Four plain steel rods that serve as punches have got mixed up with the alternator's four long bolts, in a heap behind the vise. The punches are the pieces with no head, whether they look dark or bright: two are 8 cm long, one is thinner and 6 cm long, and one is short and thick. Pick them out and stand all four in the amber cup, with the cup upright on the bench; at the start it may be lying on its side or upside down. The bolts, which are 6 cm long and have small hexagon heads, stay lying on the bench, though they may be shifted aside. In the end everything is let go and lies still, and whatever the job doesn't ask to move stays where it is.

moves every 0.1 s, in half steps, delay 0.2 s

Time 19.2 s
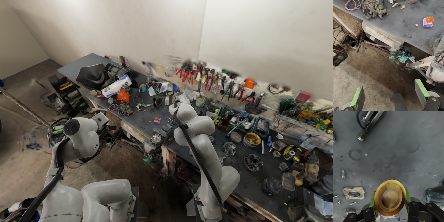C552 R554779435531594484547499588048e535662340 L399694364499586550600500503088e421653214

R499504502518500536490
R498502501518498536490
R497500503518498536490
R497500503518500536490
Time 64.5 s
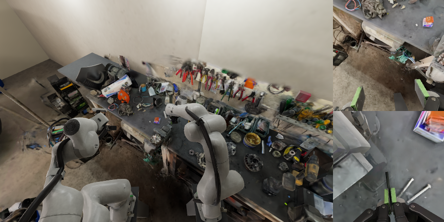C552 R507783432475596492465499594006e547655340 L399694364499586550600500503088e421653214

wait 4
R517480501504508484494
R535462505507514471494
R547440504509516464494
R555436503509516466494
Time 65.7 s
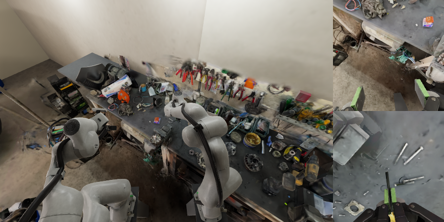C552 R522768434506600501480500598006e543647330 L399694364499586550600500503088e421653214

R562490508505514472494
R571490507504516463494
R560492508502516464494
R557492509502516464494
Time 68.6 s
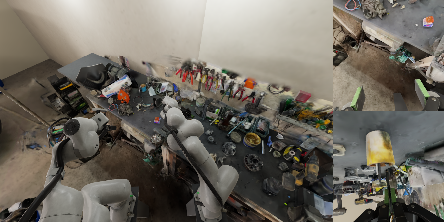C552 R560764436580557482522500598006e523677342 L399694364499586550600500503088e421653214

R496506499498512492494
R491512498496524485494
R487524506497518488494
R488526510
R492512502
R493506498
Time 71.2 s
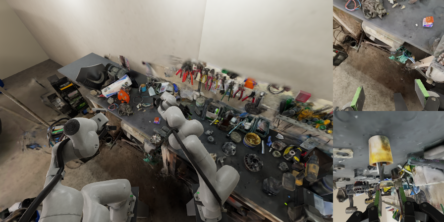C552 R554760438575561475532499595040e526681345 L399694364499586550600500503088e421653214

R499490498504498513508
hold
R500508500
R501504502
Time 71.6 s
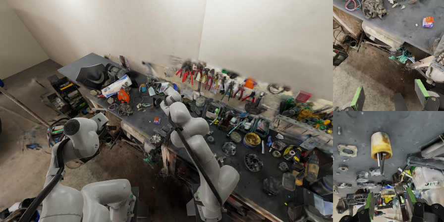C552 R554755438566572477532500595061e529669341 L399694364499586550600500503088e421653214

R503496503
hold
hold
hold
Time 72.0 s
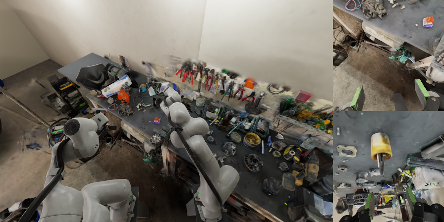C552 R554756438566572478532500595061e528669341 L399694364499586550600500503088e421653214

hold
hold
hold
hold
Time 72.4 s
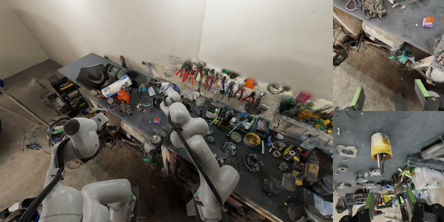C552 R554756438566571478532500595061e528669341 L399694364499586550600500503088e421653214

hold
hold
hold
hold
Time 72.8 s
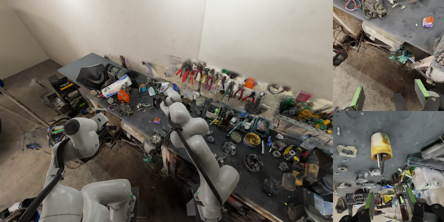C552 R554756438566571478532500595061e528669341 L399694364499586550600500503088e421653214

hold
hold
hold
hold
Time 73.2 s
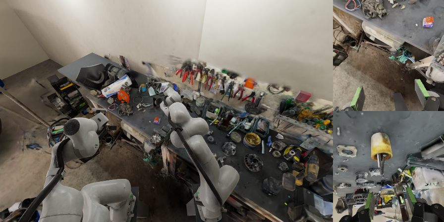C552 R554756438566571478532500595061e528669341 L399694364499586550600500503088e421653214

done
